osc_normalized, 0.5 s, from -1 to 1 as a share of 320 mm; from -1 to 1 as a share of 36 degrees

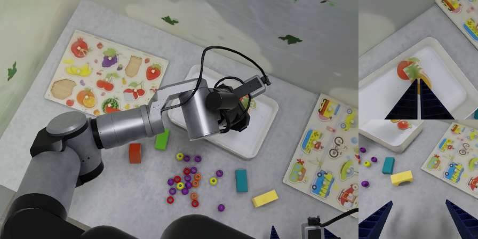R 255 -217 82, 61 36 -71, 51 -86 0, 103. L 487 12 67, 46 -35 -82, -60 -80 1, 7. Camera 124 33 1119, 24 11 -96, 41 -91 0

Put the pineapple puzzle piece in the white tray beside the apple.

[0.000, 0.000, 0.000, 0.000, 0.000, 0.000, -1.00, -0.001, -0.152, -0.093, 0.006, -0.002, -0.048, 1.00]
